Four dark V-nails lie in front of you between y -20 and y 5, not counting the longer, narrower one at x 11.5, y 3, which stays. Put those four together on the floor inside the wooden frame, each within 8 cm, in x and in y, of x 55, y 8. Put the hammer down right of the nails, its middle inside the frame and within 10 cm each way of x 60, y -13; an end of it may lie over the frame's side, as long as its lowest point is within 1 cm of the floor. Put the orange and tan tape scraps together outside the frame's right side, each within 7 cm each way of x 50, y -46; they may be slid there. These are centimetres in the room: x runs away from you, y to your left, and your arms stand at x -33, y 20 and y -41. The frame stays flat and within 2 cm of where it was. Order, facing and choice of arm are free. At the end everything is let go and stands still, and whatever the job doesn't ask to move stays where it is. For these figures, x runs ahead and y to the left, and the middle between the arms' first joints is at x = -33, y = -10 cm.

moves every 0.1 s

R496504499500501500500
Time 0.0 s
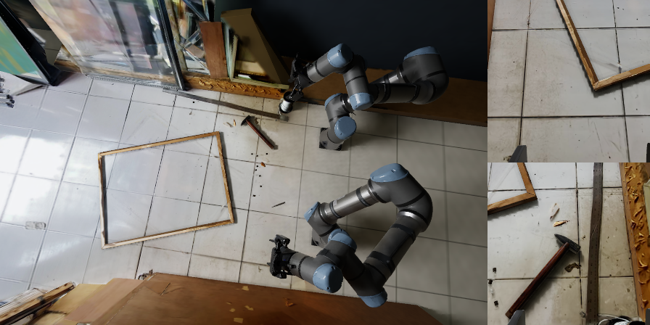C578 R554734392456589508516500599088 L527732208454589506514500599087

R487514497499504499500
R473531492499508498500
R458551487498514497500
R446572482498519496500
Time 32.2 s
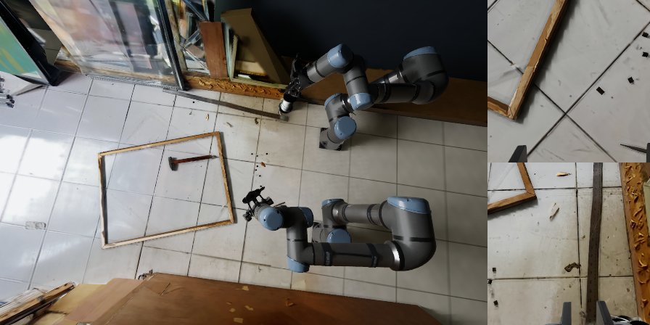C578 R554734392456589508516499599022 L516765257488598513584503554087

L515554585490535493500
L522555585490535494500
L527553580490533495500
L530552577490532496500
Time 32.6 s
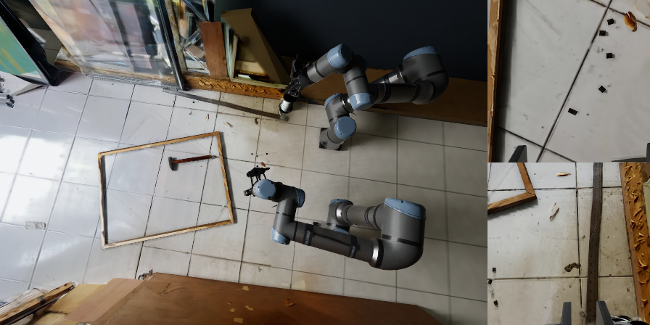C578 R554734392456589508516499599022 L519777276496600507596502529087

L530547569491529496500
L525536553493522497500
L518524535496515498500
L511514520498509499500
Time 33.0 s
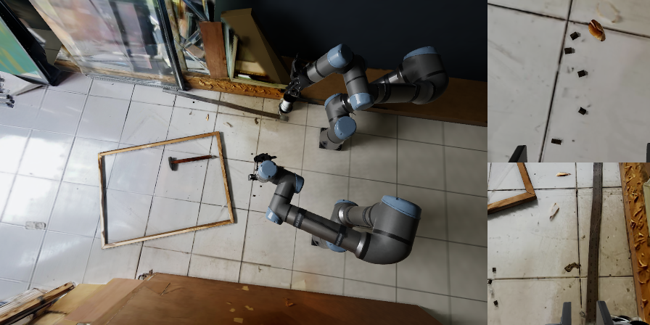C578 R554734392456589508516499599022 L527788292500600501600500506087

L505507511499505500500
L502503505
L501502502
hold
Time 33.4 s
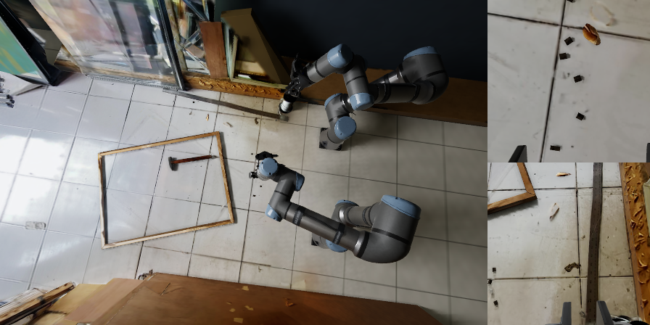C578 R554734392456589508516499599022 L527789294500600500600500503087

hold
hold
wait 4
L500500500500500500460
L500500500500500500460
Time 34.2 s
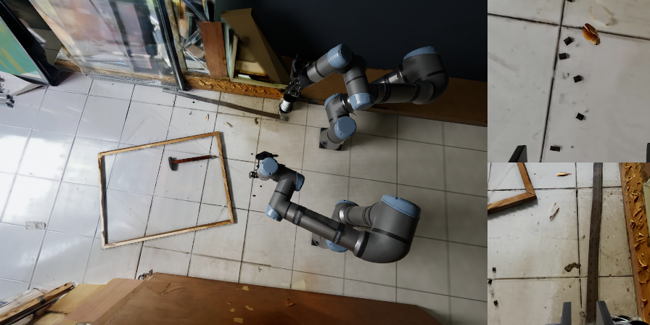C578 R554734392456589508516499599022 L528789294500600500600500503087

L500500500500500500460
hold
L500500500500500500460
L500500500500500500468
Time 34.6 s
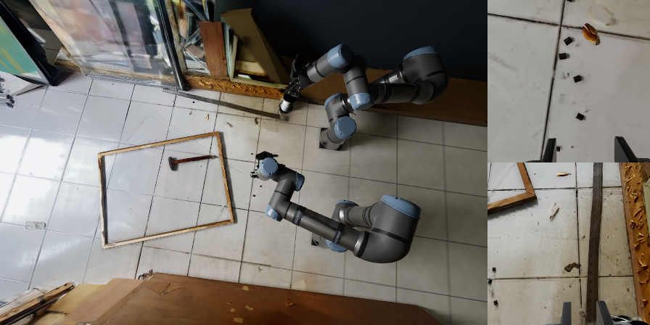C578 R554734392456589508516499599022 L528789294500600500600500503047

L500500500500500500479
L500500500500500500479
L500500500500500500491
hold
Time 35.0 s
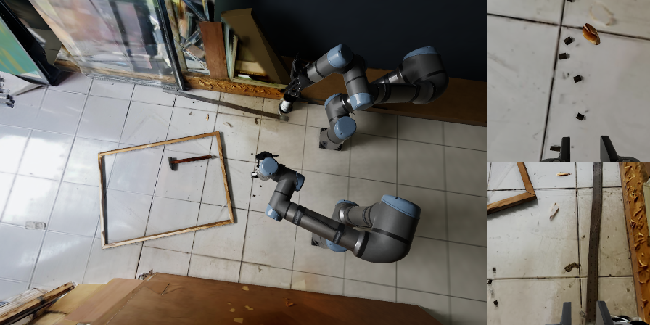C578 R554734392456589508516499599022 L528789294500600500600500503026

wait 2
L499504499500501500500
L497514496500506500500
L495529492500513500500
L494545486500520500500
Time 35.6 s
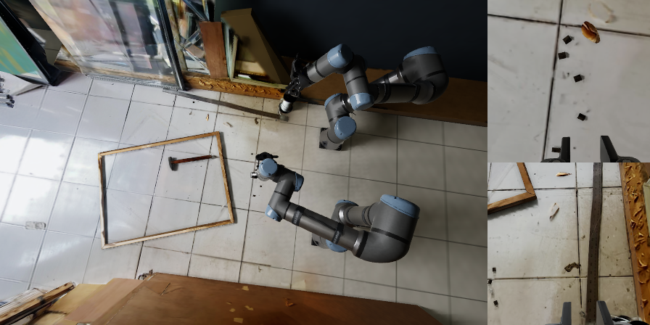C578 R554734392456589508516499599022 L527792293500600500600500498026

L495559481500527500500
L497568476500532500500
L500572473500534500500
L503569473500534500500
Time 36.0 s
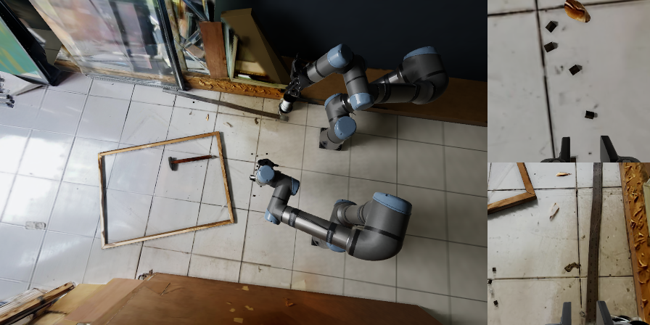C578 R554734392456589508516499599022 L526805289500600500597500477026

L505560475500530500500
L505546480500523500500
L504530487500516500500
L502517492500509500500
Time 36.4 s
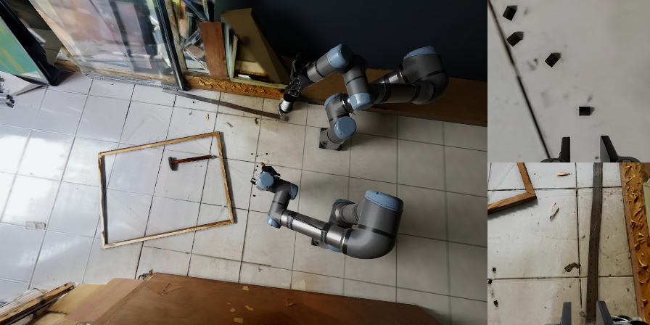C578 R554734392456589508516499599022 L527819283500600500589500455026

L501509496500505500500
L500504498
L500502499
hold
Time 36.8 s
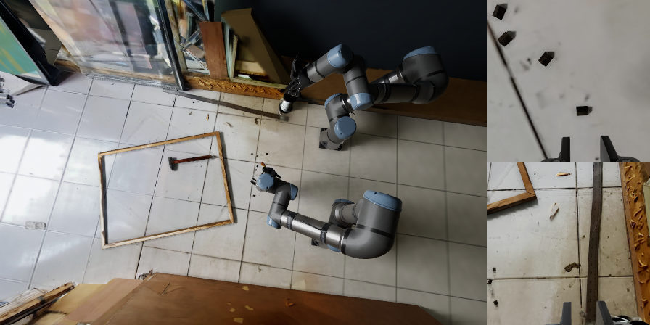C578 R554734392456589508516499599022 L528821282500600500587500451026

hold
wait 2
L501514503500499500500
L505542507500497500500
L507555509500496500500
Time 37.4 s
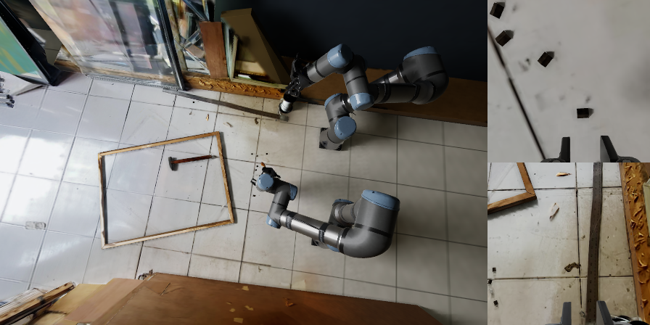C578 R554734392456589508516499599022 L528825283500600500588500452026

L507549509500497500500
L506535506
L504520504
L503510502
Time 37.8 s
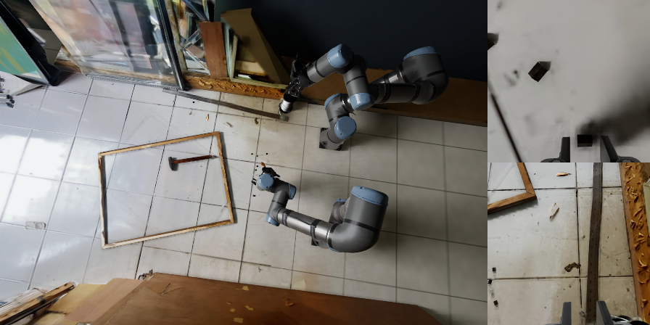C578 R554734392456589508516499599022 L529834284500600500589500454026

L501504501
L501502501
hold
hold
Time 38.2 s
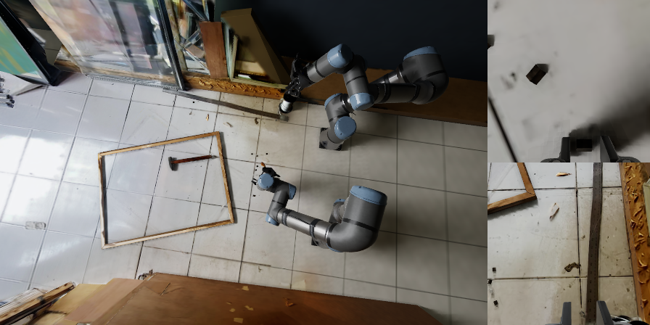C578 R554734392456589508516499599022 L529836285500600500589500454026

hold
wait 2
L500499500500500500474
L500499500500500500474
L500499500500500500474
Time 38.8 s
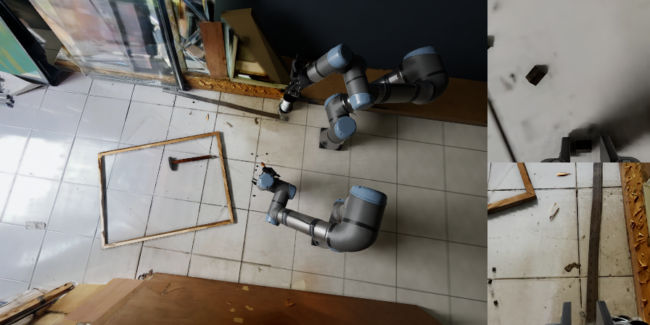C578 R554734392456589508516499599022 L529836285500600500589500454019

hold
L499499500500500500488
L499499500500500500489
L499500500500500500489
L495485501500500500489
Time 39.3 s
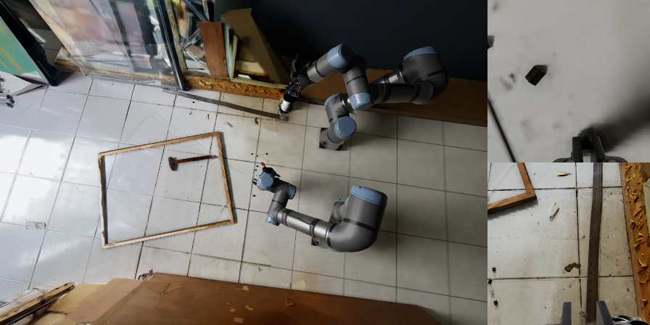C578 R554734392456589508516499599022 L529835285500600500589500454010

L490457502
L488443502
L490449501
L493463500
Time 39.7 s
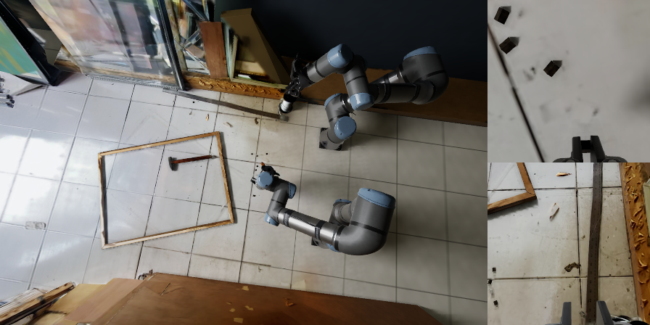C578 R554734392456589508516499599022 L527825285500600500589500454010

L496479500
L498490499
L499496500
hold
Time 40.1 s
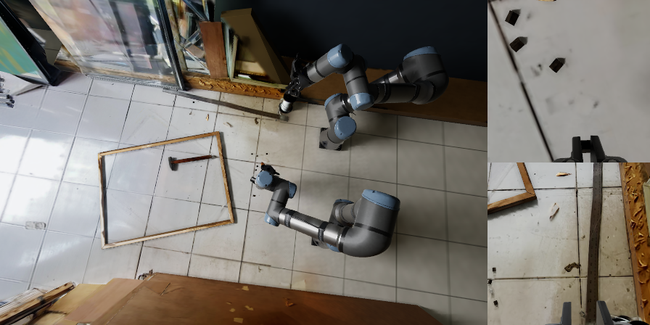C578 R554734392456589508516499599022 L526821285500600500589500454010

hold
hold
hold
hold
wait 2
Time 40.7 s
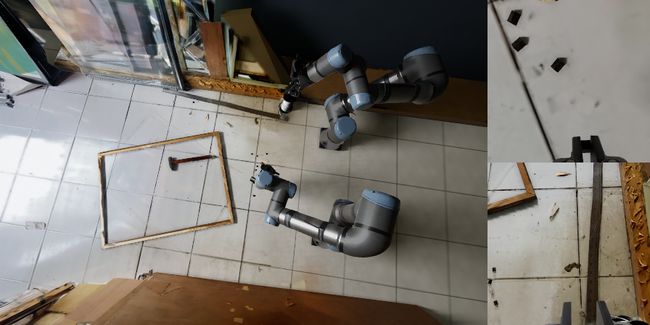C578 R554734392456589508516499599022 L526821285500600500589500454010

L501502499
hold
hold
hold
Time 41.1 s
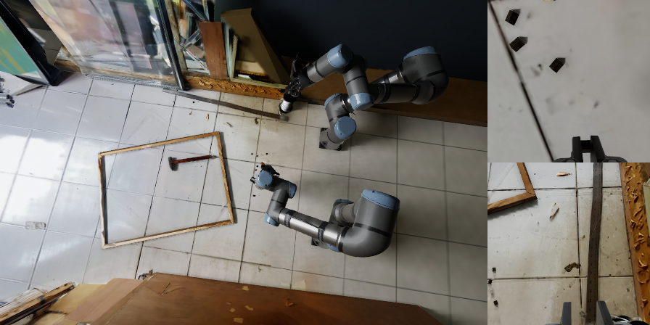C578 R554734392456589508516499599022 L526821285500600500589500454010

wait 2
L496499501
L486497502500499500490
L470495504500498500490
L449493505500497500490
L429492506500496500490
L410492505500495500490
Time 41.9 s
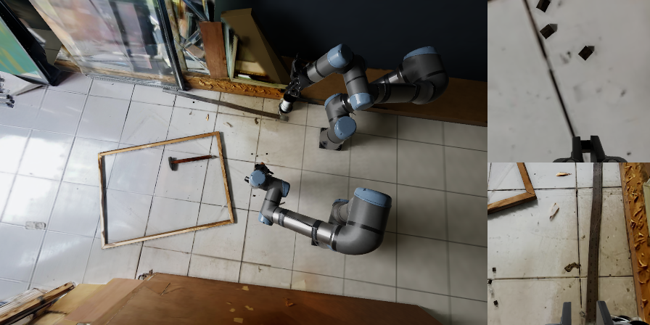C578 R554734392456589508516499599022 L516820286501600500590499456010

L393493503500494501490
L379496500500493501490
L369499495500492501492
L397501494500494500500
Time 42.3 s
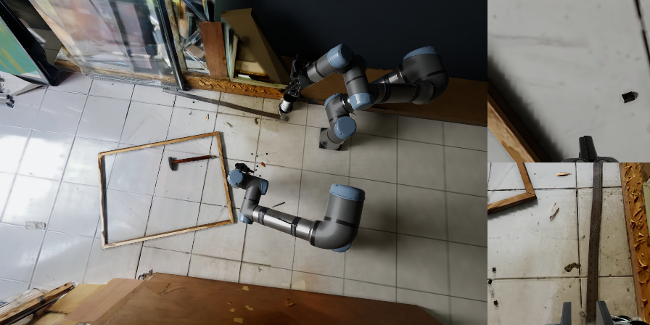C578 R554734392456589508516499599022 L489819286500600500592500461000

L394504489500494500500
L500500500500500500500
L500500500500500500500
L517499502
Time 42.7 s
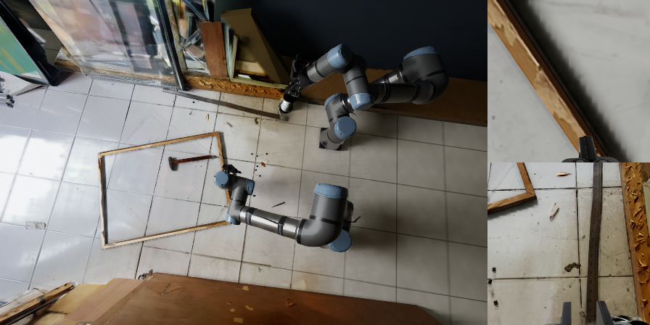C578 R554734392456589508516499599022 L477820285501600500593499463000

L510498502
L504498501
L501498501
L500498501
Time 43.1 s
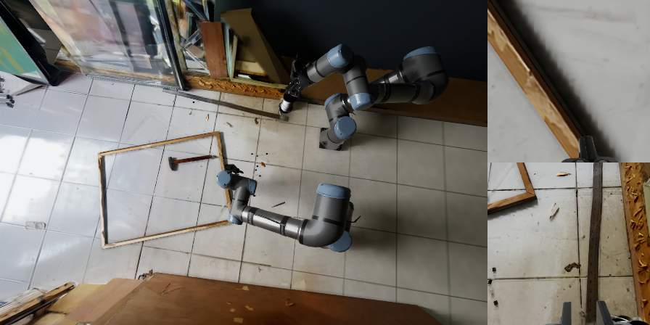C578 R554734392456589508516499599022 L479819285500600500593499463000

L500498501
hold
hold
hold
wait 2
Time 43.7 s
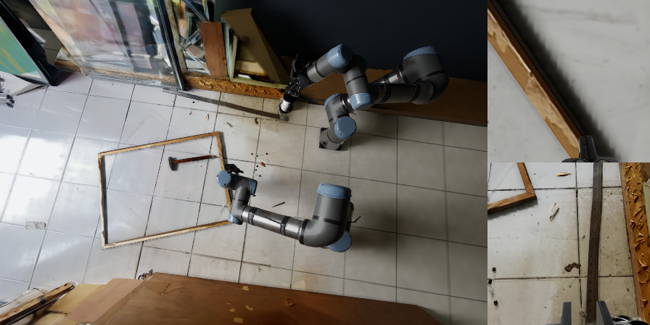C578 R554734392456589508516499599022 L479819285500600500593500463000

L500500500500500500526
L500500500500500500526
L500500500500500500526
L500500500500500500526
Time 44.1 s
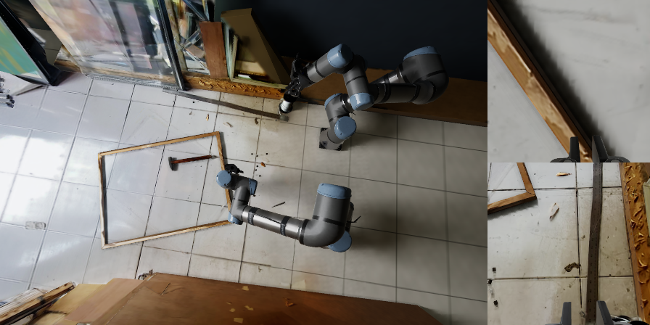C578 R554734392456589508516499599022 L479819285500600500593500463020

L500500500500500500512
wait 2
L507501500500498500500
L527504498500492500500
L553508496500484500500
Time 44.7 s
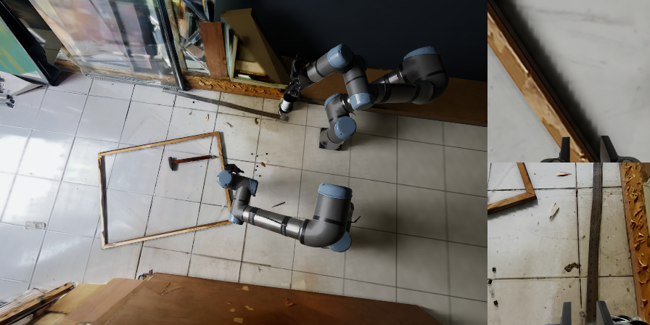C578 R554734392456589508516499599022 L481819285500600500594500465026

L577512493500477500500
L588514491500474500500
L579513491500477500500
L558510493500483500500
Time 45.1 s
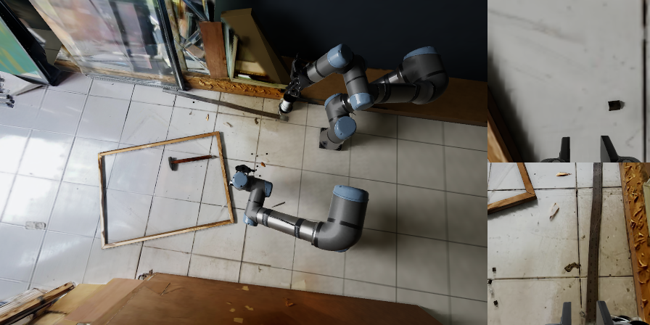C578 R554734392456589508516499599022 L500822284500600500599500483026

L536506495500490500500
L519503497500495500500
L509502499
L504501500
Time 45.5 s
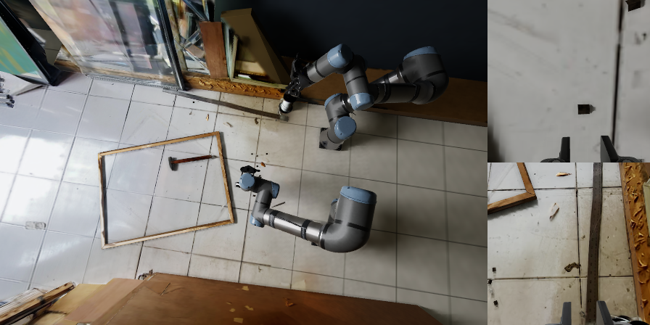C578 R554734392456589508516499599022 L506823283500600500599500490026

L502501500
hold
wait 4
L500512504
L501536511
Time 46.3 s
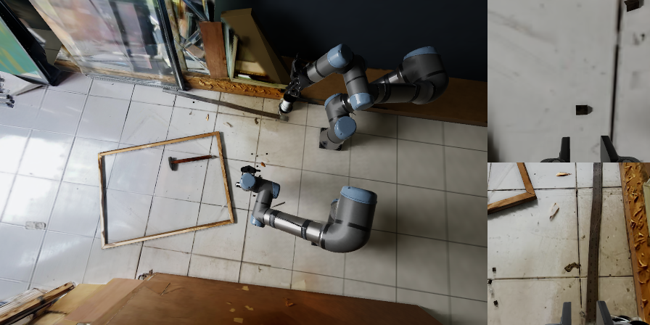C578 R554734392456589508516499599022 L506823283500600500599500490026

L502549514500501500500
L503545512
L503533508
L502519505
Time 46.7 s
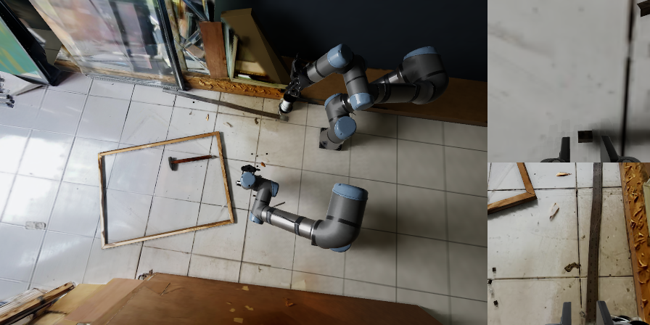C578 R554734392456589508516499599022 L507833286500600500599500489026

L502510502
L501505501
hold
hold
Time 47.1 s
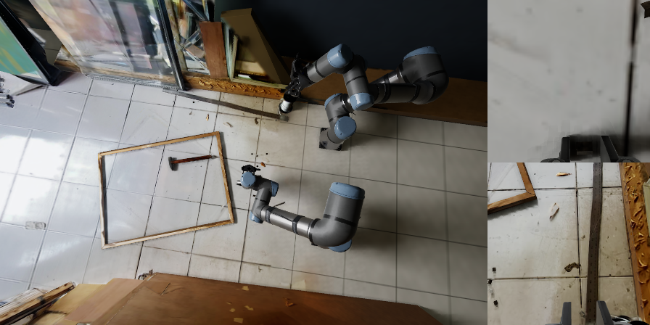C578 R554734392456589508516499599022 L507836287500600500599500489026

L500497499
L500497499
L500497499
L500497499
L499497499
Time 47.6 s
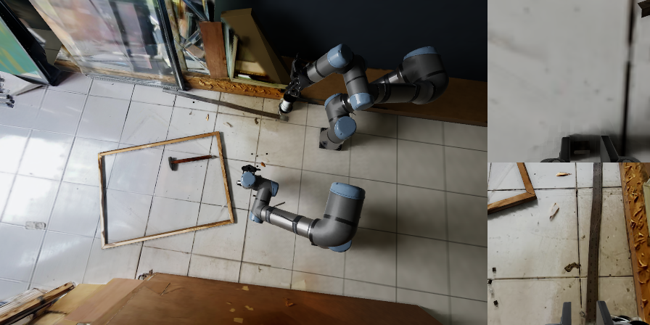C578 R554734392456589508516499599022 L508836286501600500599499489026

L498498500
L498498500
hold
hold
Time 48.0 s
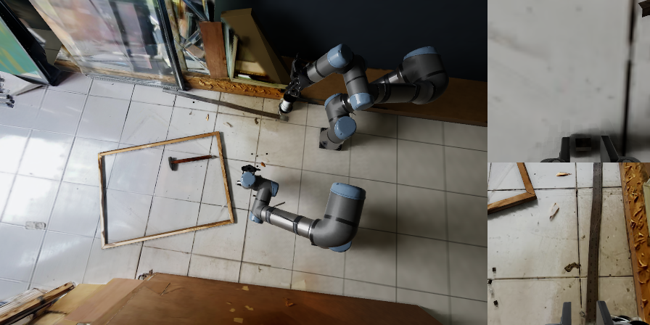C578 R554734392456589508516499599022 L507835286500600500599500489026

hold
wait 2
L500501500500500500474
L500501500500500500474
L500501500500500500474
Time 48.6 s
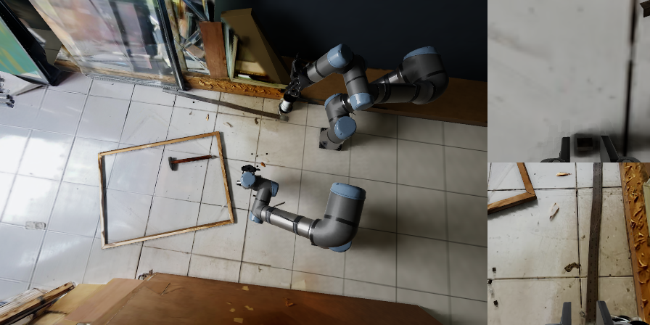C578 R554734392456589508516499599022 L507835286500600500599500489019

hold
L501502500500500500488
L501502500500500500490
L501502500500500499490
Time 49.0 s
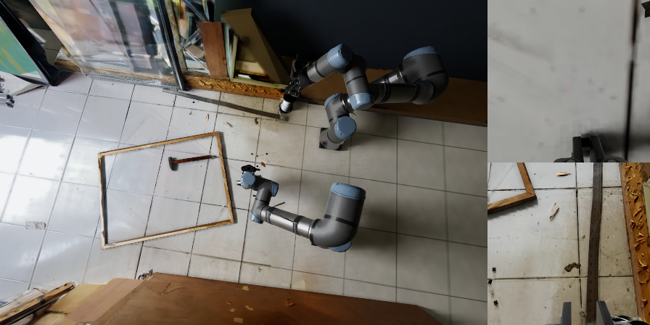C578 R554734392456589508516499599022 L507835286499600500599501489010

L501501500500500499490
L502501500
L502501500
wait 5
L497486500
L492458501
L489443501
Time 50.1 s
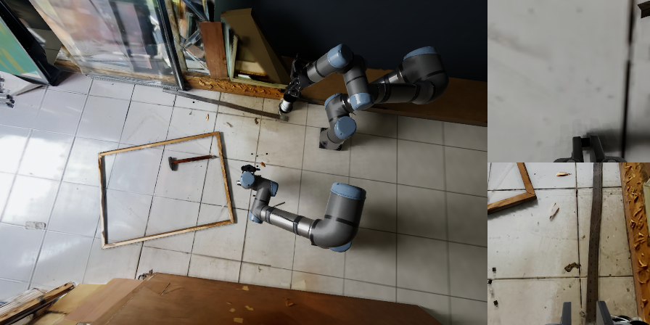C578 R554734392456589508516499599022 L507833286501600500599499489010

L488446502
L492460501
L495476501
L497486501
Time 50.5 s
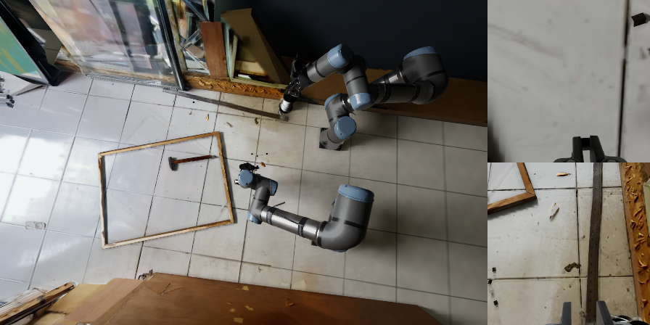C578 R554734392456589508516499599022 L505823287501600500599499489010

L498492501
L498494500
L499496500
L499497500
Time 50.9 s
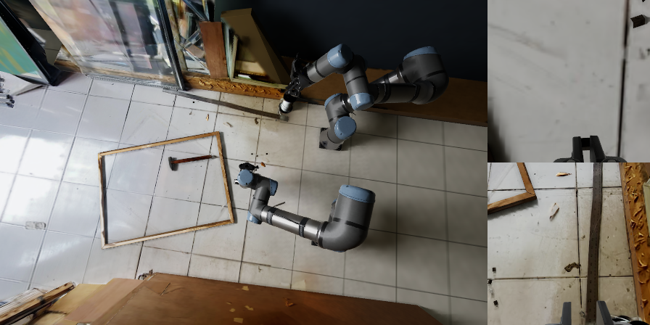C578 R554734392456589508516499599022 L504821287501600500599499489010

hold
hold
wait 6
L496501500
L485501500
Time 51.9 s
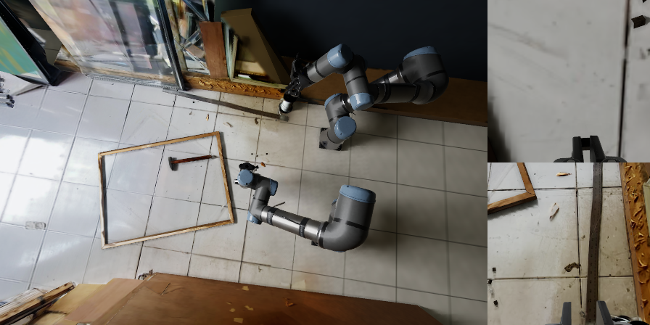C578 R554734392456589508516499599022 L504821287500600500599500489010

L468500500500498500490
L446499499500497500490
L426499498500495500490
L407500494500493500490
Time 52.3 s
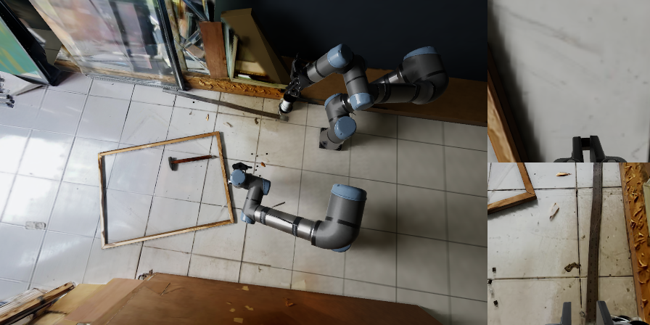C578 R554734392456589508516499599022 L493820287500600500600500491010

L392503490500492500490
L381506484500491500490
L375510478500490500490
L373514471500490500490
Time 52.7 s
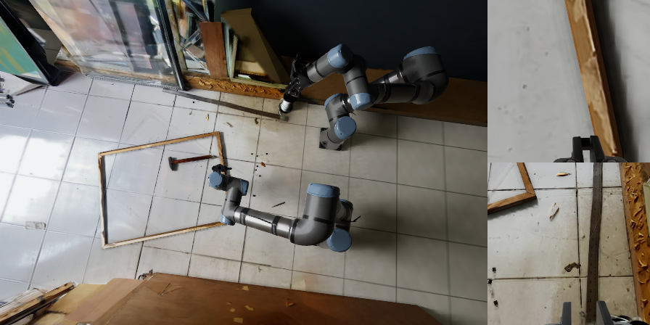C578 R554734392456589508516499599022 L469821284500600500600500497010

L404513476500492500490
L407516471500492500490
L411519467500492499490
L410522462500492499490
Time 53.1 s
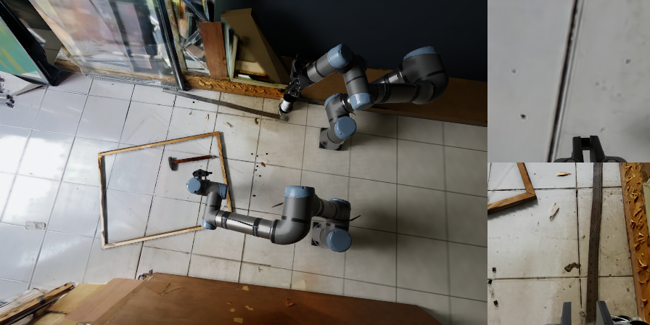C578 R554734392456589508516499599022 L441825277500600500600500505010

L413525459500492499490
L421526458500492500490
L433525460500493500490
L447521466500494500490
